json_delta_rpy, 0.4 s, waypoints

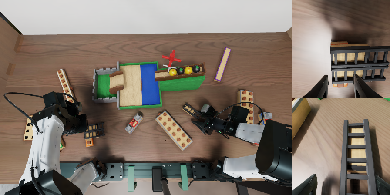R 242 -198 18, 45 70 -56, 80 -59 -10, 57. L 185 331 93, 6 -1 -100, 19 -98 2, 29. Camera 60 37 806, 34 2 -94, 0 -100 -2

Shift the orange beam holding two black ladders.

{"right": {"position": {"x": 2.9, "y": -19.2, "z": 32.6}, "rotation": {"roll": -0.7, "pitch": -7.3, "yaw": 2.5}, "grip": 0.64}, "left": {"position": {"x": 4.5, "y": 0.1, "z": 4.2}, "rotation": {"roll": 0.5, "pitch": 2.5, "yaw": 0.5}}}
